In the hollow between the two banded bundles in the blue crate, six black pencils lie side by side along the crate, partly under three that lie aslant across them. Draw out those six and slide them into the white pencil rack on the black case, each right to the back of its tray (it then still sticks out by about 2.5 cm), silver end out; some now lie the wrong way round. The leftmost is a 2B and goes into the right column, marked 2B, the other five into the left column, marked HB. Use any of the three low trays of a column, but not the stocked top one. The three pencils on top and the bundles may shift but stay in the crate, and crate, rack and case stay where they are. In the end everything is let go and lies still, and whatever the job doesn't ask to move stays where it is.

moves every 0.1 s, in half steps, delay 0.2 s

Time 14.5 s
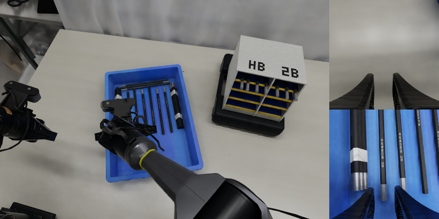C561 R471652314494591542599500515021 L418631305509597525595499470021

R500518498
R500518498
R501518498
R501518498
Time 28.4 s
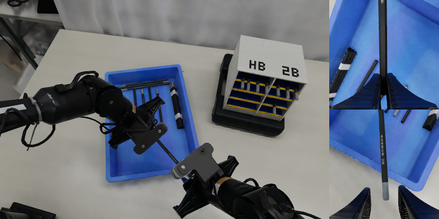C561 R512631277467586539576500565029 L489635306533594510427532439007

R500520502
R500512502
R500510502
R500510500
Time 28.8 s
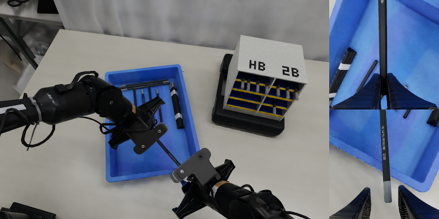C561 R512635277466585540576500565029 L489635306533594509427532439007

R502510500498502499470
R502510500498502499470
R502508500500500498485
R502506500500500498494
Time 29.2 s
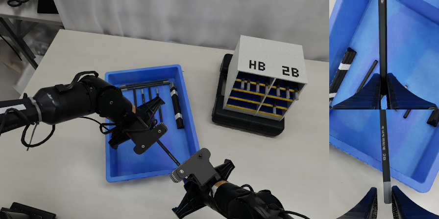C561 R512636277466585540576500565011 L488635306533594509427532440007

R502506500498500499494
R502504500498500500494
R501504498 L502498500500500500523
R501504498 L502498500500500500523
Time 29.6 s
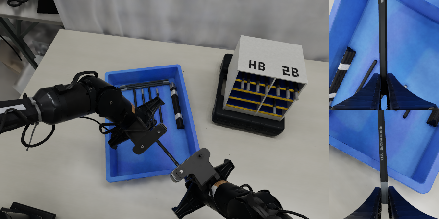C561 R512636277466585540576499565007 L488635306533594509427532440007

L502498500500500498516
hold
R499496502
R500496502
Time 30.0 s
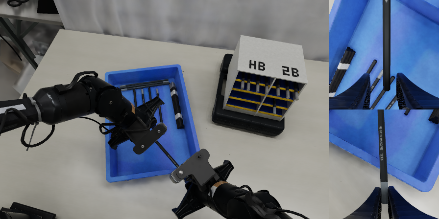C561 R512637276467586539576500565007 L488635306533594509427532439029

R500496502
L491488506
L482478512
R511494502500508500494 L474472519494484501500
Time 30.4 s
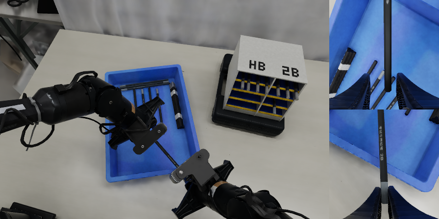C561 R512637276466586539576500565007 L488635306534594509427532439029

R521494501500516500494 L472470521486468503500
R545490499496536499494 L488484517476438504500
R567488498494552499494 L499500515468420506500
R592486498491570498494 L508514515466406506500
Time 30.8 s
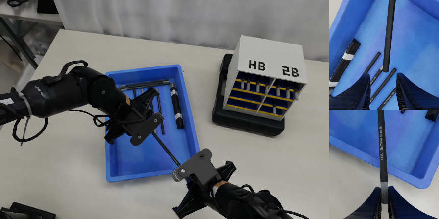C561 R514637276468586540579501561007 L486630309534594510435531431029

R608484496491582498494 L511524510465402509500
R625482496491592496494 L512528507467400510500
R633480497491600496494 L514526507471398509500
R617484507493584496494 L513526509476398510500
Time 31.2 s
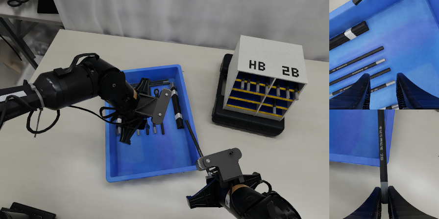C561 R529634276486589544597502526007 L488630312527596509479515403029

R593482521495566497494 L513526509478396510500
R559486539500536498494 L511526512480396509500
R537494551501516498494 L511526512483396508500
R524502558 L511526512487396507500
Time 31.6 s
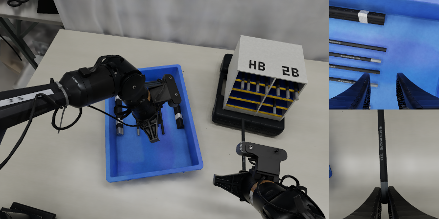C561 R547632277507591541598501480007 L491633314519598509536502407029

R517502562 L511526512489396507500
R511500553 L511524512493396506500
R506500542 L511524512496394507500
R502500526 L509526512498398507500
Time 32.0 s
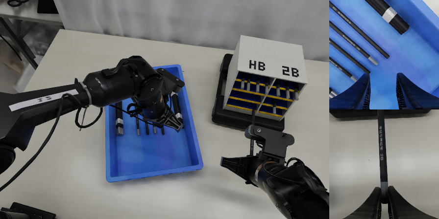C561 R552633285511591540597499475007 L493636316511599510582497443029

R500500516 L507530511501400504500
R497498511 L502552510503426503500
R496498509 L502572508503448505500
R496498509 L499574504501474506500
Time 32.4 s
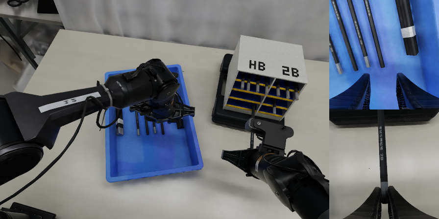C561 R552633288511591540597499475007 L496640318504599513600497497029

R498498507 L499568502501488504500
R499498504 L496546501
L494528501
L492516502501502506500
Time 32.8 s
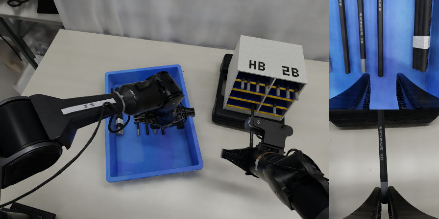C561 R552633289510591541597500476007 L496649319501599513599498514029

L492514500501502506500
L492514500501502506500
L492514500501502506500
L493512498
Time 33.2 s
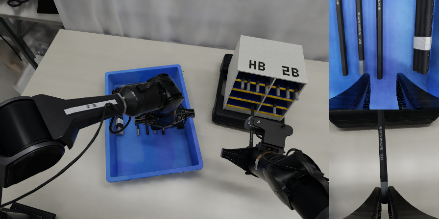C561 R552633289510591541597500476007 L496651319501599514599497515029

L496508499
hold
hold
hold
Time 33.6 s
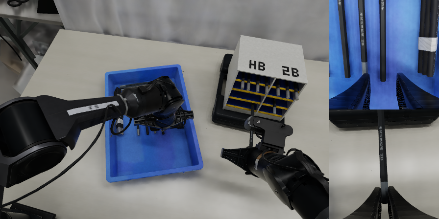C561 R552633289510591541597500476007 L495652319498599514599500514029

hold
R504504516 L500508500500500500491
R508506531 L500518500500500500491
R516510564 L500534500500500500495
R523512587 L500544500
R527514601 L500542500
